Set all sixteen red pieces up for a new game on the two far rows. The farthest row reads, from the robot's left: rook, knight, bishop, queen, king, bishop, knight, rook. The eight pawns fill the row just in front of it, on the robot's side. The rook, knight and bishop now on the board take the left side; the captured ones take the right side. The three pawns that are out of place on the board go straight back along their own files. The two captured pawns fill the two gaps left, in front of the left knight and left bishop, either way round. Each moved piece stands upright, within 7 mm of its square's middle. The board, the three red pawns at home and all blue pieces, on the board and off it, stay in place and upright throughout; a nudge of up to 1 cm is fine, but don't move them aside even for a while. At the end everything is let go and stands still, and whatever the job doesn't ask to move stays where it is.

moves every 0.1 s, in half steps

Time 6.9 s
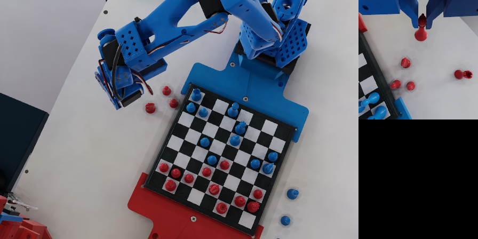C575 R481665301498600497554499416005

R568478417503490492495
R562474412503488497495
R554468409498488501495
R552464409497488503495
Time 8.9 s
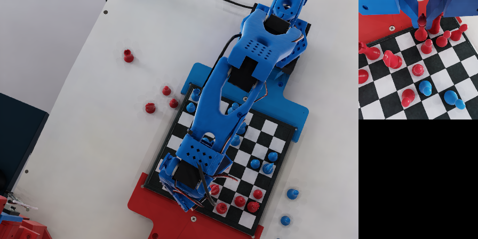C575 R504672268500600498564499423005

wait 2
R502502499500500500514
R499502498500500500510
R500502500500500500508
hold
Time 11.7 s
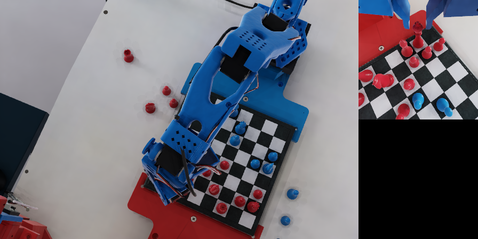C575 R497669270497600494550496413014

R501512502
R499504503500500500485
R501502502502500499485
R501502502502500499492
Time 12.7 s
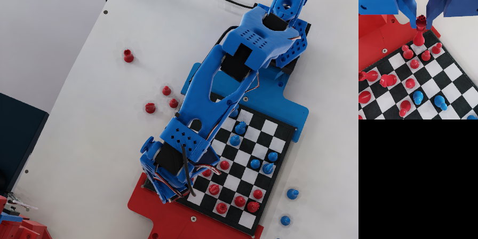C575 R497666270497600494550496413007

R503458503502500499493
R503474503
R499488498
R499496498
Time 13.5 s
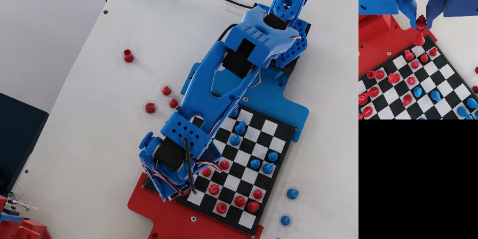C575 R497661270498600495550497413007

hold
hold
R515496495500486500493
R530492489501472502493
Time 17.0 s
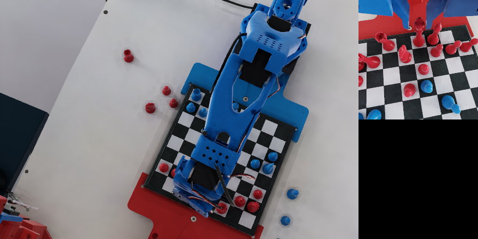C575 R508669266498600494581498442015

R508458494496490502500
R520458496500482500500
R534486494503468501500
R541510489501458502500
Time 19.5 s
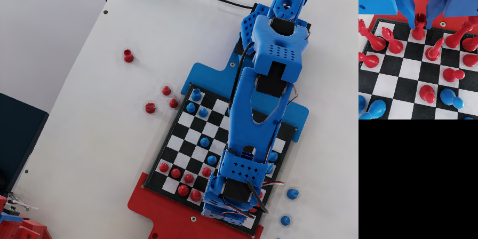C575 R519674263499600493596500473009

R500478500
R499480498
R499488498
R499494498
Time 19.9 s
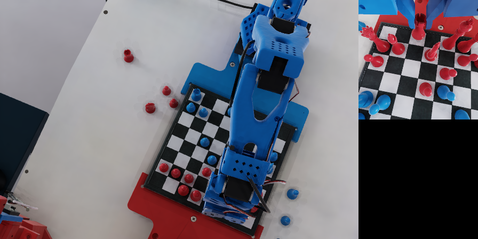C575 R519671263499600494596500473009

R499496498
R499496498
R500494500
R500494500
hold
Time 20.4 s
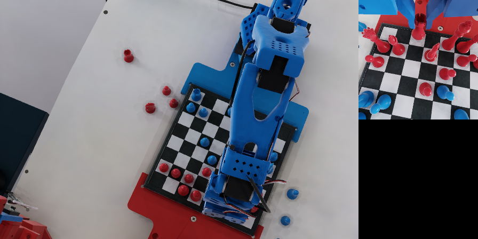C575 R519671263499600494596500473009

hold
hold
R514488492498490501492
R529476483495480502492
R542486481496472502492
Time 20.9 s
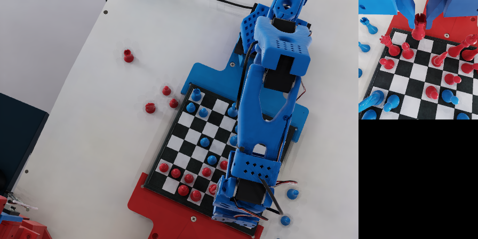C575 R523668261498600492598500482009

R544502487503470501492
R534520492504478500492
R518532496503488501492
R506530499502494499492
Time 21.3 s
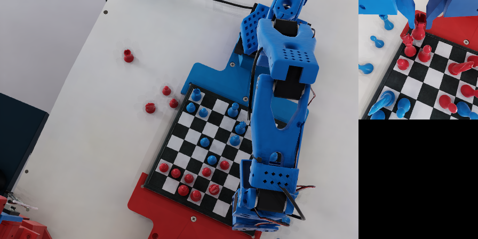C575 R529671260499600493600500494009

R504524498
R502518499
R501512497
R502508499
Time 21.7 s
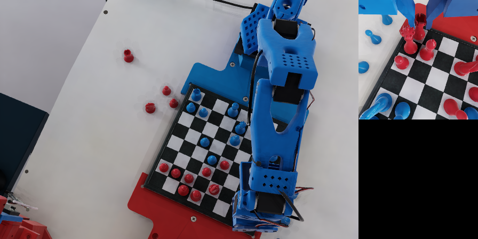C575 R529673259499600494600500495009

R500506500
hold
hold
hold
hold
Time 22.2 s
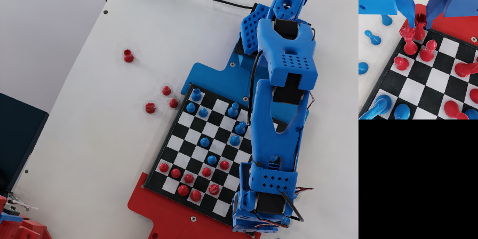C575 R529673259499600493600500495009

hold
hold
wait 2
R500500500500500500514
R500500500500500500506
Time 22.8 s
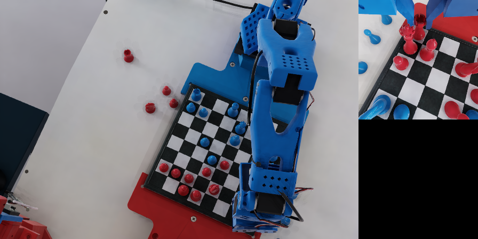C575 R529674259499600493600500496013

hold
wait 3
R499484498498500501500
R500468496496500500500
R500456500498496501500
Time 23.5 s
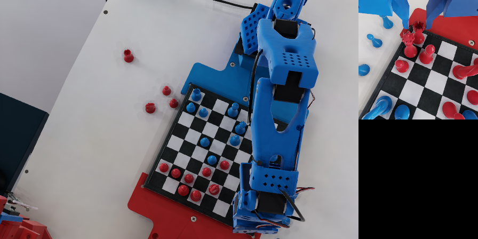C575 R529671259499600492600500496015

R502448505500490500500
R505464517505476502500
R509480525509466500500
R509498525511470500500
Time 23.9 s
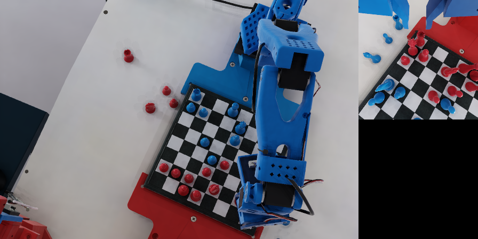C575 R530665262500600496599501514015

R505502517506476499500
R504504509503484501500
R502502504500492500500
hold
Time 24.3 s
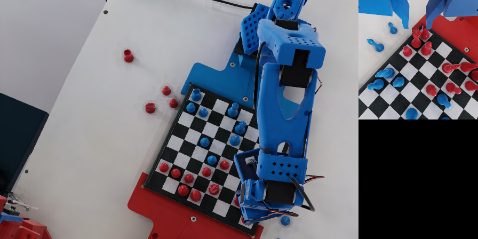C575 R531666264500600500597500524015

hold
hold
hold
R503514503502500499500
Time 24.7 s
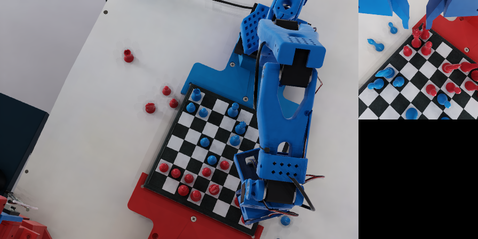C575 R531667264500600499597500524015

R504530505504500500500
R504532505
R502526505
R502516504
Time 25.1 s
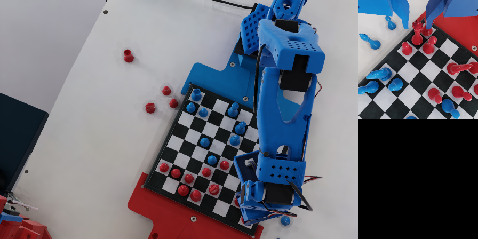C575 R531670264500600499597500525015

R501512502
R501506502500500500485
R500502500500500500485
R500500500500500500492
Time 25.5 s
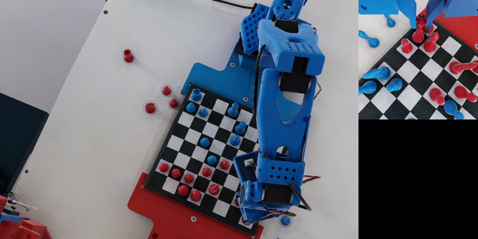C575 R531672264500600499597500525007

R500500500500502500493
R499486498498502501493
R499470494496500500493
R499460494
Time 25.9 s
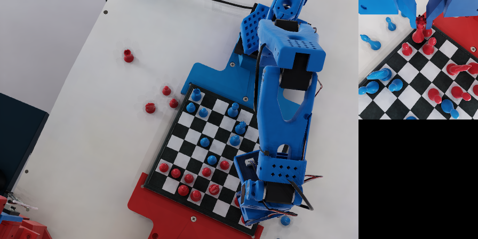C575 R531669264500600498597501525007

R500456496496502500493
R500452500500502500493
R501450506504500500493
R499468503
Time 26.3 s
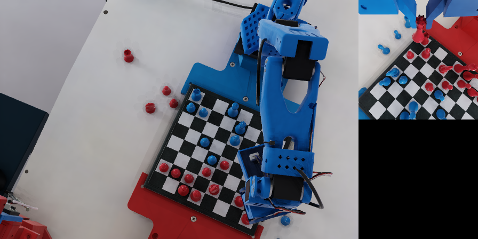C575 R531660264500600499597500525007

R500488500
hold
hold
hold
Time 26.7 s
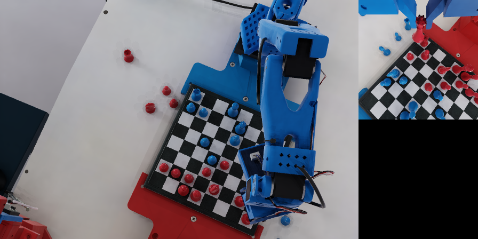C575 R531659264500600498597501525007

hold
R477506497500516500493
R456514495502532499493
R438522494504544498493
R436530498507548497493
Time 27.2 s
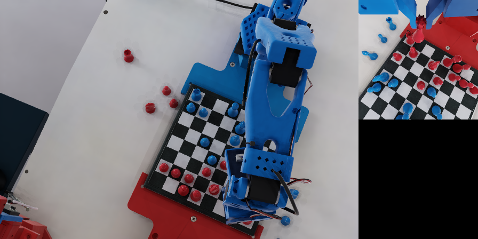C575 R523662263500600499600500505007

R443532504504542498493
R454532509502534499493
R467526510498524501493
R476522511498518501493
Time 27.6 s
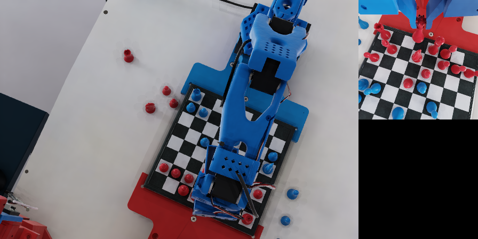C575 R515667264500600499599499484007

R489524509502510499493
R498532510504506498493
R498526505
R497518503
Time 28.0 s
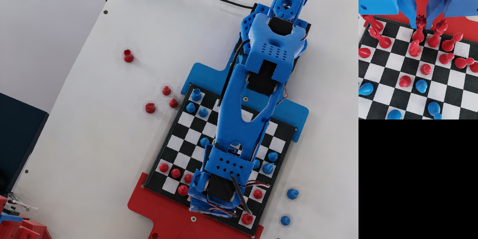C575 R514671266501600501598499482007

R496506502
R496502500
R496502500
R496502500
R496502500
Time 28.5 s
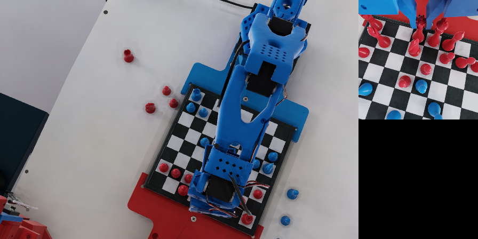C575 R514671266501600501598499481007

R498504501
hold
hold
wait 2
R500500500498500501514
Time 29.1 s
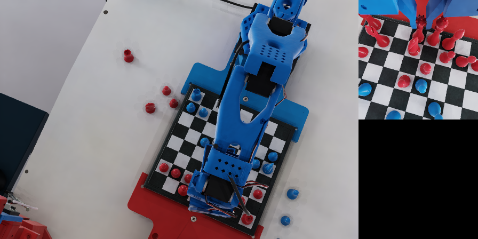C575 R514671265501600500598499481008

R500500500498500501508
R500498500500500500506
hold
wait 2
R500486500
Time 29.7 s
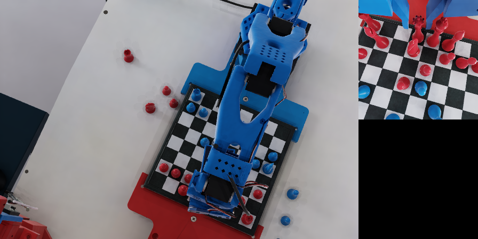C575 R514672265501600500598499481015

R500472500498500501500
R510462498496498502500
R521458497498496501500
R541476499498494501494
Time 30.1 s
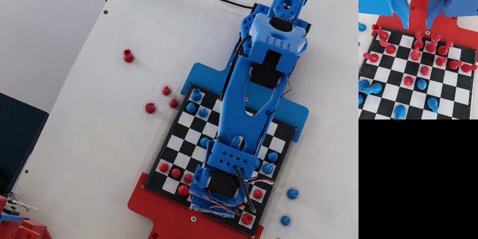C575 R516665265500600499598500480014

R559492496492494501494
R555506500
R543512503500496500500
R526516504
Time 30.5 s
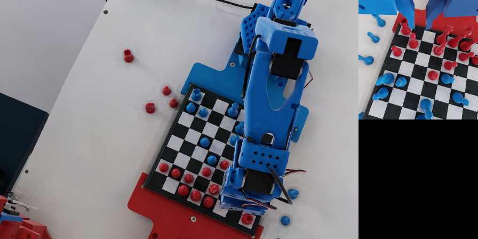C575 R525666266500600498598500482009

R513516501502500499500
R506510499
R505504498
R504502498
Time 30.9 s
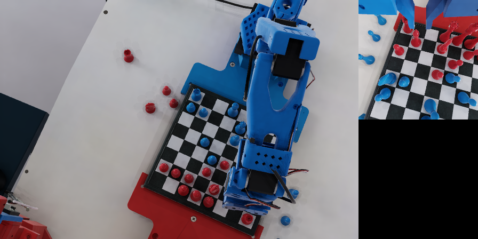C575 R526667266500600498598500480009

R504502498
R504502498
R504502498
R504500498
hold
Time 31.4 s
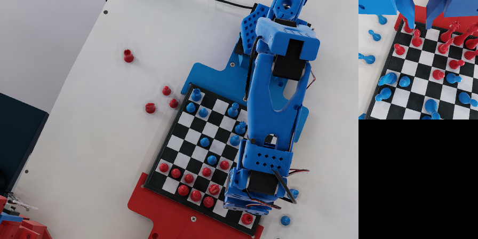C575 R526667266500600498598500481009

hold
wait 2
R503504497498498501500
R505508496498496501500
R504522500502498499500
